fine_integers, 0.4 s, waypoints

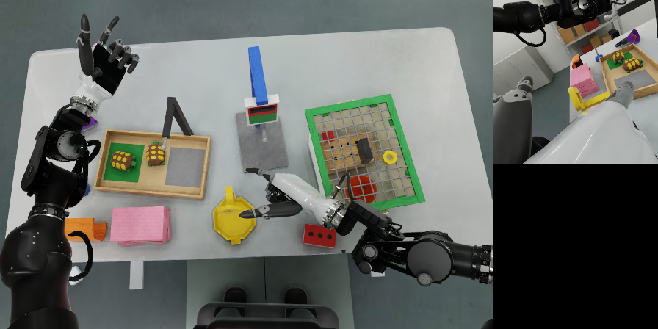R 312 26 100, -12 96 -26, 89 -1 -46, 95, tips 63 63 225, 69 180 210, 11 109 168, -6 123 161, -22 138 155. L 639 285 235, 62 -51 60, 63 -14 -77, 94, tips -70 60 227, -75 178 213, -16 105 170, 1 120 164, 17 134 159. Camera 160 -10 869, 29 5 -96, 1 -100 -5
31177,2560,9963,-15533,-10653,-6635,9500,6263,6271,22503,6861,18049,20969,1080,10921,16788,-578,12343,16109,-2239,13768,15531,63937,28479,23473,-3111,10422,-18020,9400,-7021,6039,22747,-7538,17837,21306,-1572,10519,16986,84,12018,16431,1748,13416,15860

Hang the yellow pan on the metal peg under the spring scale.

31033,2547,9016,-15518,-10652,-6619,9500,6262,6270,22503,6861,18049,20969,1080,10921,16788,-578,12343,16109,-2238,13768,15530,63937,28479,23473,-3111,10422,-18020,9400,-7021,6038,22746,-7537,17837,21306,-1572,10519,16985,84,12018,16431,1748,13416,15860
